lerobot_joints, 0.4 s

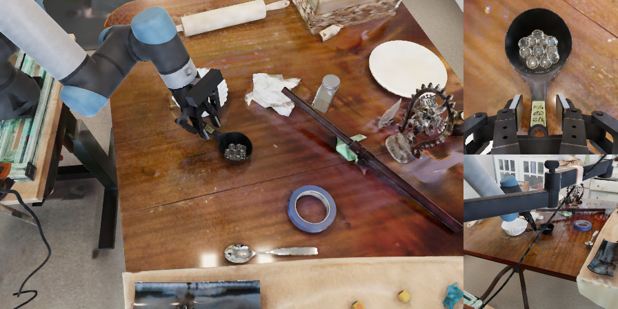R joints -207 -68 125 -172 -95 11, 553 -159 53, 32 -26 -91, -64 -77 -1, 36. Camera 581 -595 738, 3 46 -89, 100 -6 0
{"j1.pos": -207.4, "j2.pos": -67.5, "j3.pos": 125.3, "j4.pos": -171.7, "j5.pos": -94.9, "j6.pos": 11.4, "grip.pos": 42}

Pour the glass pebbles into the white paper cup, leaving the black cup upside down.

{"j1.pos": -211.5, "j2.pos": -65.5, "j3.pos": 131.4, "j4.pos": -186.7, "j5.pos": -88.9, "j6.pos": -2.0, "grip.pos": 42}
